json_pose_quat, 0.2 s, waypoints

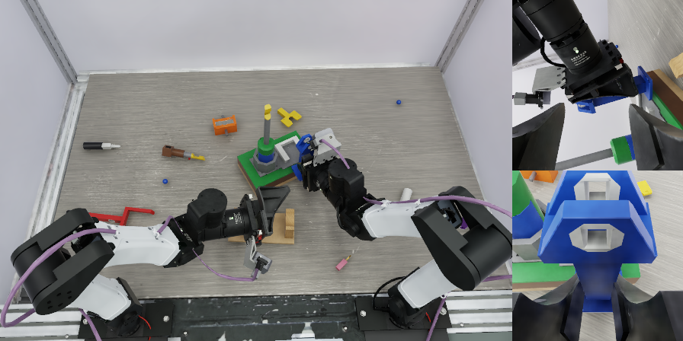R 348 -113 93, 88 38 -28, 40 -92 0, 24. L 217 -41 155, 22 -95 -23, 11 26 -96, 62. Camera -182 16 959, 51 -1 -86, -3 -100 -1
{"right": {"position": [0.348, -0.113, 0.093], "rotation": [0.123, -0.783, -0.161, -0.587], "gripper": 0.024}, "left": {"position": [0.217, -0.041, 0.155], "rotation": [0.122, -0.027, 0.783, -0.609], "gripper": 0.062}}

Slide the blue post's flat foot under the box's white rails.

{"right": {"position": [0.361, -0.109, 0.099], "rotation": [0.138, -0.774, -0.178, -0.592], "gripper": 0.013}, "left": {"position": [0.218, -0.041, 0.155], "rotation": [0.124, -0.026, 0.785, -0.607]}}
